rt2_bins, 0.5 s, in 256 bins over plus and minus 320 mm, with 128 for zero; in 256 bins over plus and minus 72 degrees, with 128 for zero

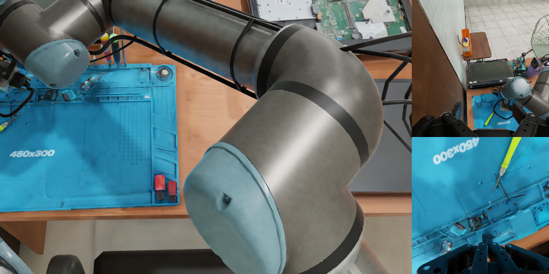R 509 282 23, 18 0 -98, 39 92 7, 3. L 378 413 459, 55 -4 -83, -12 -99 -3, 88. Camera -11 22 835, 42 -5 -90, -3 -100 4

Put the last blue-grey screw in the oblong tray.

0 128 128 129 128 127 128 202 128 128 128 128 128 128 0
